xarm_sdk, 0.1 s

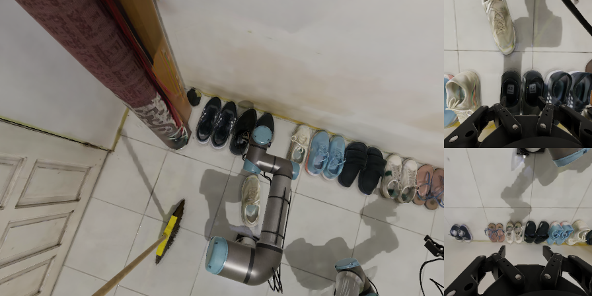R 373 -360 423, 49 -1 -87, -1 100 -2, 88. L 567 449 203, 8 0 -100, -2 100 0, 77. Camera 303 536 1481, 14 5 -99, 32 -95 0
right.set_servo_cartesian([372.6, -359.6, 422.9, -179.0, 29.3, -178.9])
right.set_gripper_position(850)
left.set_servo_cartesian([567.1, 448.8, 203.0, -179.9, 4.5, -179.0])
left.set_gripper_position(751)

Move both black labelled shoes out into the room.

left.set_servo_cartesian([606.3, 467.4, 134.9, -180.0, -0.3, -179.0])
left.set_gripper_position(753)
